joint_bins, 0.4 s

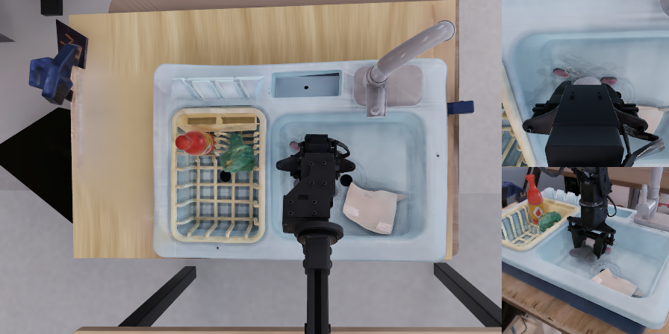R joints -3 13 15 1 63 1, 327 -15 26, -4 1 -100, -7 -100 -1, 35. Camera 348 -14 739, -2 12 -99, -5 -99 -12

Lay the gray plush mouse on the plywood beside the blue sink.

145 103 125 127 155 145 0
